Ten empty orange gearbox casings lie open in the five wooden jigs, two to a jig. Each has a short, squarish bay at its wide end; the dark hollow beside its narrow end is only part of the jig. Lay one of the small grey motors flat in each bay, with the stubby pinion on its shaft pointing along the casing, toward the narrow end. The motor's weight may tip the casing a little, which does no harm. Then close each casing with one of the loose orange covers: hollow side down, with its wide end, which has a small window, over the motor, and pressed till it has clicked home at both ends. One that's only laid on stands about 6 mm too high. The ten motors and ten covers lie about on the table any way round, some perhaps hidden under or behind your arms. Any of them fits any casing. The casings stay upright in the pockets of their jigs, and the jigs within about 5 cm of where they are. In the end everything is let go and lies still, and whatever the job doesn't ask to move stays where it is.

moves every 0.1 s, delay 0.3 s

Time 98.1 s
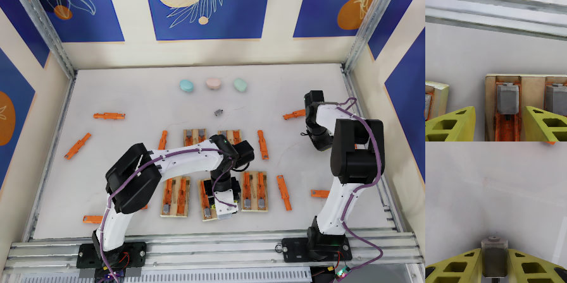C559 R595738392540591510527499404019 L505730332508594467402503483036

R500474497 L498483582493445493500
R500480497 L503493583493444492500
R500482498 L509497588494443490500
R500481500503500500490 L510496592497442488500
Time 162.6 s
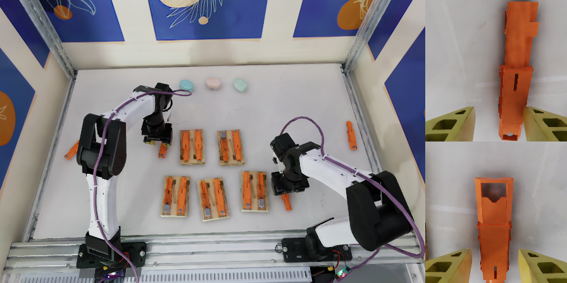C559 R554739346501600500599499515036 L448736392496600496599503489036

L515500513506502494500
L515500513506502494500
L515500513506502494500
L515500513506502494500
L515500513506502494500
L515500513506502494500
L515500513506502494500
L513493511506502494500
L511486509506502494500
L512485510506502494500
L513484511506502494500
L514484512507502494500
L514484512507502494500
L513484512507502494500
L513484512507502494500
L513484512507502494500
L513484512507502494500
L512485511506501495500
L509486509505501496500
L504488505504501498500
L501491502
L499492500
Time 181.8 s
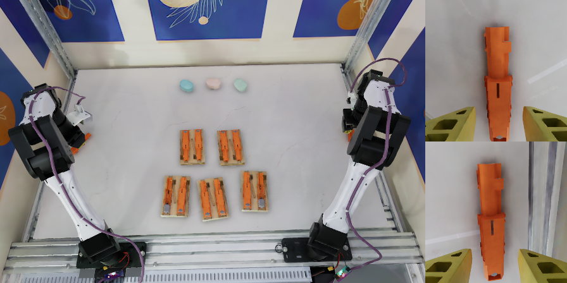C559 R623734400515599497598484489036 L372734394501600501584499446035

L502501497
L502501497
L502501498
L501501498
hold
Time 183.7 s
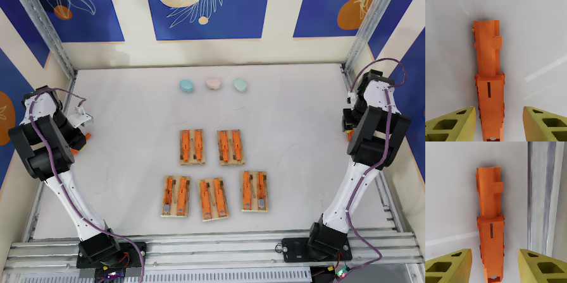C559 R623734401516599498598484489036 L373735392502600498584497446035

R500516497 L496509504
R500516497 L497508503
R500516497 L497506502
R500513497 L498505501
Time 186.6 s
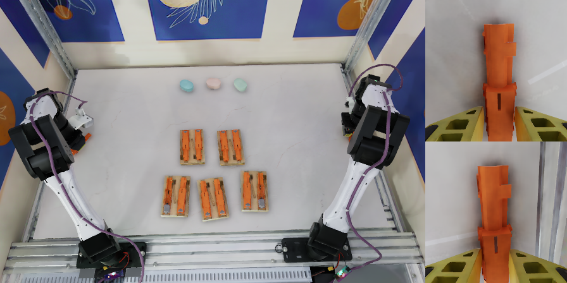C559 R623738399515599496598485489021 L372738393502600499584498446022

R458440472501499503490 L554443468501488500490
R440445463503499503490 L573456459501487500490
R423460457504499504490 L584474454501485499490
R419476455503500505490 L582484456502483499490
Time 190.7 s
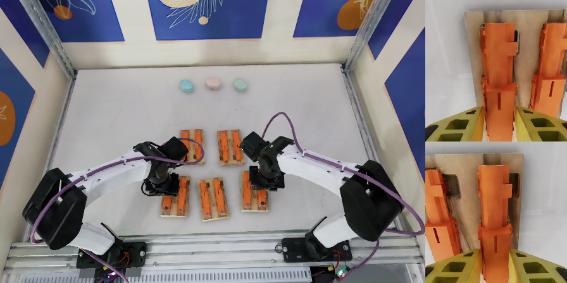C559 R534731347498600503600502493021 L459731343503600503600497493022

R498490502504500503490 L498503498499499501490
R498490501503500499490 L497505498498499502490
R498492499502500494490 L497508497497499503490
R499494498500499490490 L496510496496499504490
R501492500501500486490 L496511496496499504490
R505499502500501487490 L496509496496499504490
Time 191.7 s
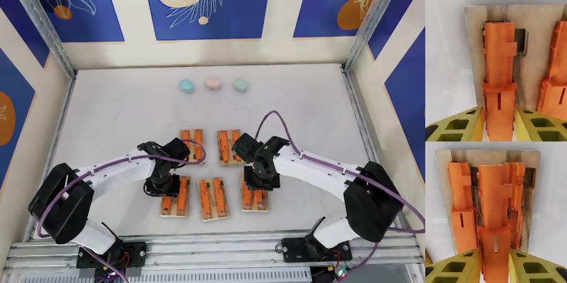C559 R530727346500600506600500496021 L458733343500600500600500493022

R509512501499501493490 L496506495498500502490
R508512501500501493490 L496506495498500502490
R508511501500501494490 L496506495498500502490
R507508503500501494490 L496506495497500502490
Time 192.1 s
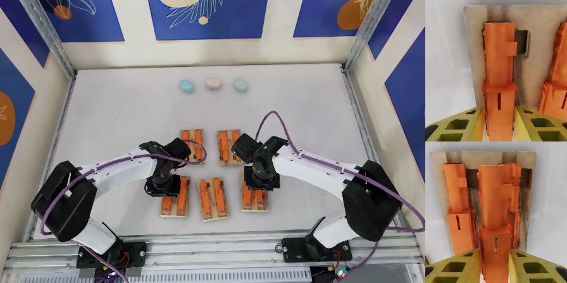C559 R531728346502600506600499495021 L458734343499600499600501494022

R506507503501500495490 L496506495498500502490
R506507503501500495490 L496506495498500502490
R506507503501500495490 L496506495498500502490
R506506502500500495490 L496506495498500502490
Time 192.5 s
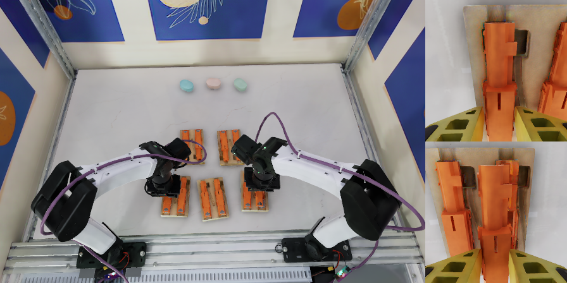C559 R531729346503600505600498494021 L458734343499600499600501494022

R505504501500500496490 L496506495498500502490
R503502501 L496506495498500502490
L496505495
L496505495
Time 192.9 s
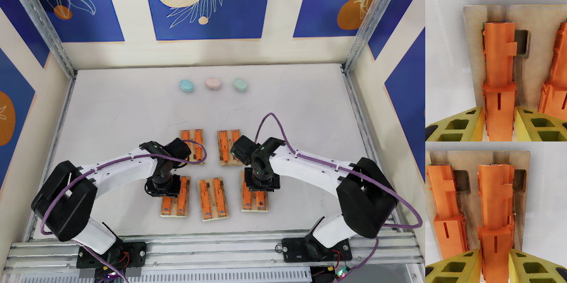C559 R533731346507600506600494494021 L458734343499600499600501494022

L496505495
L496505495
L496505495
R501501499 L496505495
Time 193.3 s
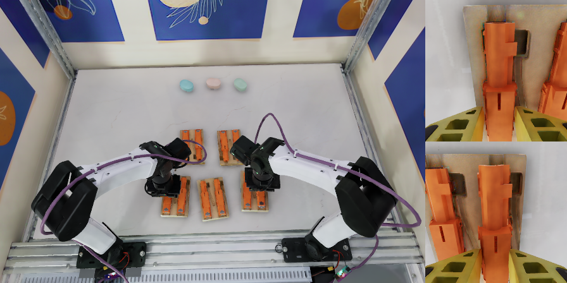C559 R533731347508599506600493494021 L458734343499600498600501494022

R502504498498500499490 L496505495
R502507498497500498490 L496505495
R502508498496500497490 L496505495
R502508498496500497490 L496505495
R502507498497500498490 L496505495
R502507498497500498490 L496505495
R502506498497500498490 L496505495
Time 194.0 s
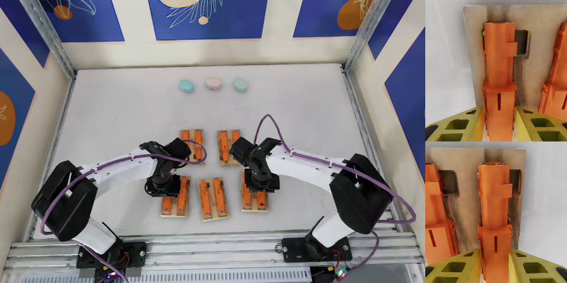C559 R534733346511599503599489495021 L458734343499600498600501494022

R503508497496500497490 L496505495
R504508495495500497490 L496505495
R503507495496500497490 L496505495
R503507496496500497490 L496505495
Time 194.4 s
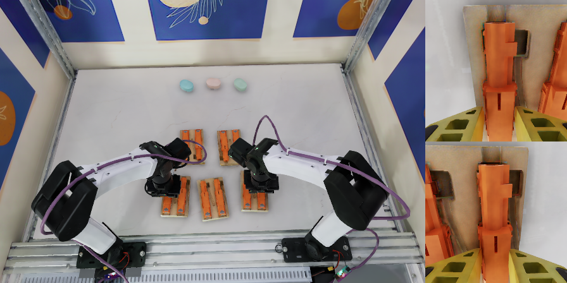C559 R534735346513599502599487495021 L458734343499600498600501494022

R503506496496500498490 L496505495
R504506495496500498490 L496505495
R503506495496500498490 L496505495
R503506495496500498490 L496505495
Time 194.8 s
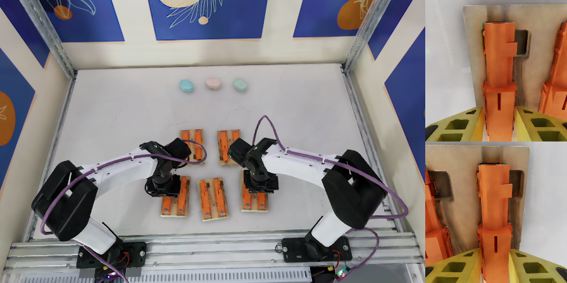C559 R534735346513599501599487495021 L458734343499600498600501494022

R503506495496500498490 L496505495
R503506495496500498490 L496505495
R503506496496500498490 L496505495
R503506496496500498490 L496505495
R504506495496500498490 L496505495
R503506495496500498490 L496505495
R504506495496500498490 L496505495
R503506495496500498490 L496505495
R501501498499500500517 L499500498500500500515
R499497501501500501517 L501496501501500499515
R498491502503500503512 L503490503504500497511
R496486504505500505500 L505483505506500494500
R495478506508500508500 L506476507509500492500
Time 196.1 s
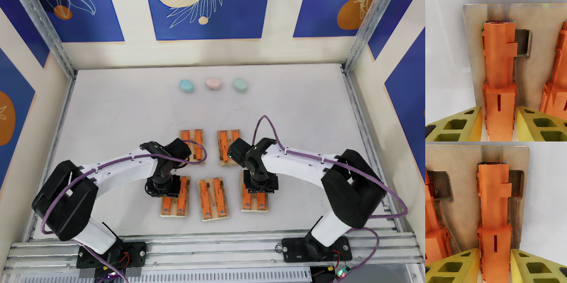C559 R534735346514599501599486495030 L458735343498600498600501494030

R493472507510500510500 L508469509512500490500
R495467506508500508500 L507463507510500491500
R497466504505500505500 L505460505507500494500
R507461506502493503500 L493457507504506496500
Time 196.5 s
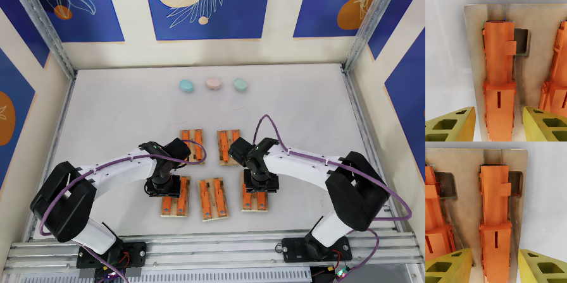C559 R533732347509599506599491494036 L459732343502600502600498494035

R515454510500486503500 L483453510502513498500
R536459517498474503500 L460460516501523500500
R553468522496466503500 L444469520499532501500
R564480523493456502500 L433479521498540502500
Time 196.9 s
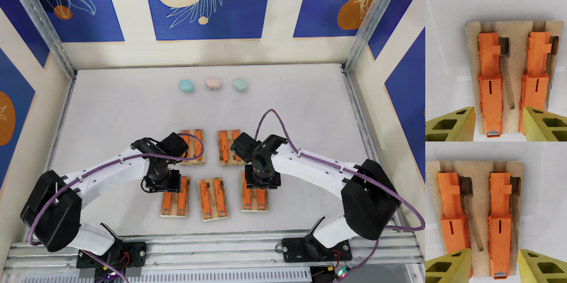C559 R533725348506599509600494497036 L459725346505600506600495492035

R563485524493449503500 L432483521498547502500
R555486525494446504500 L439485521498549501500
R549489525494446504500 L445489521498549501500
R540492522494452504500 L455490518498544501500
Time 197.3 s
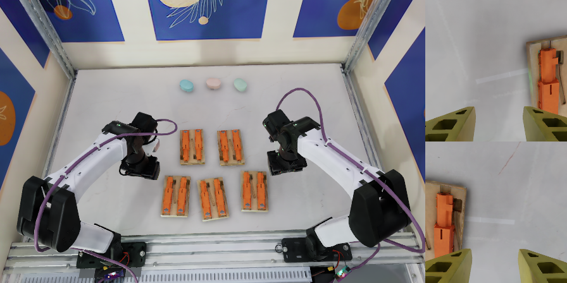C559 R556718358506600506597493523036 L436719356502600504595499470035

R533493518495457505500 L461489516500540501500
R522492513497466505500 L471488511501532501500
R514491510499473505500 L478488508501525501500
R504491505499482505500 L488488503501518501500
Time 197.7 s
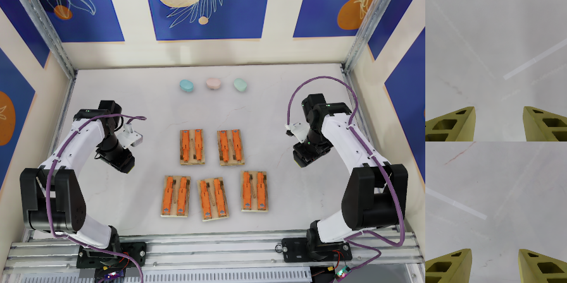C559 R573718365506600500580495559036 L420719364501600499578499438035

R499491503500488505500 L494489501500512500500
R497492502500493505500 L497489499500507500500
R496492501500496505500 L497489499500504500500
R496492501500498505500 L498489498
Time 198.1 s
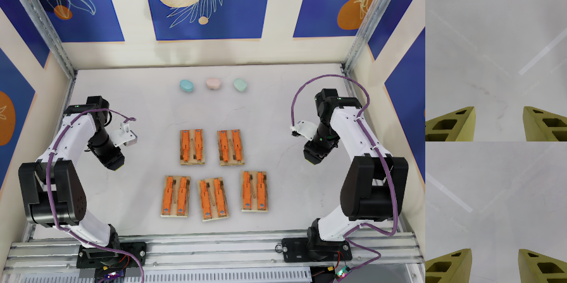C559 R578718367506600499568496573036 L415719366500600500567499425035

R496492502500499505500 L498489498
R496494501500499505500 L498490498
R497497500500499504500 L499493498
R497499498 L500495498
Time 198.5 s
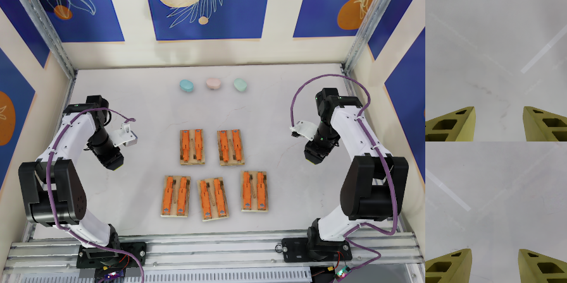C559 R578716368505600500565497576036 L415718367500600499564499423035

R499500499 L500496499
R499500500 L500496500
L500497501
L500497501
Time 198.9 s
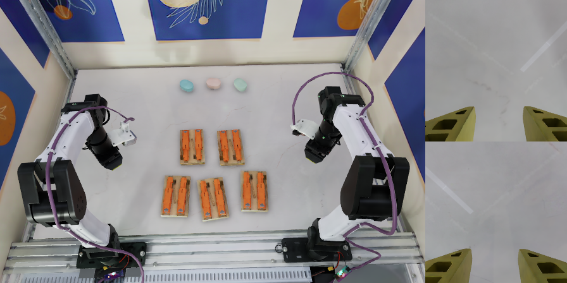C559 R577716368501600499564500577036 L414717366500600498563498422035

L500497501
hold
hold
hold
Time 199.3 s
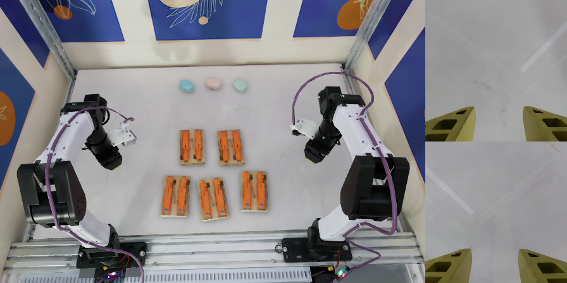C559 R577716368501600499564500577036 L414716366500600499563499422035

hold
hold
hold
hold
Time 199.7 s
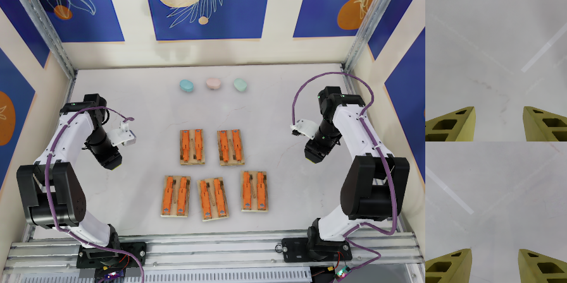C559 R577716368501600499564500577036 L414716366500600499563499422035

hold
hold
hold
hold
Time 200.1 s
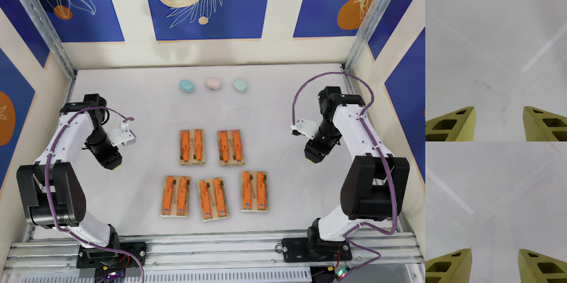C559 R577716368501600499564500577036 L414716366500600499563499422035

hold
hold
hold
hold
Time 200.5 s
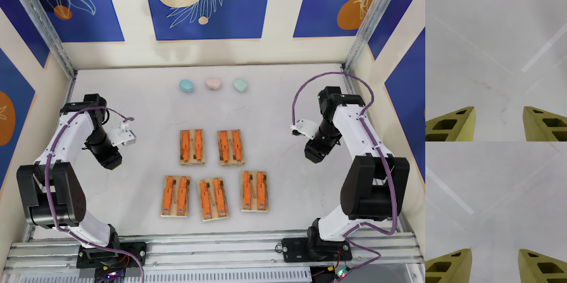C559 R577716368501600499564500577036 L414716366500600499563499422035

done
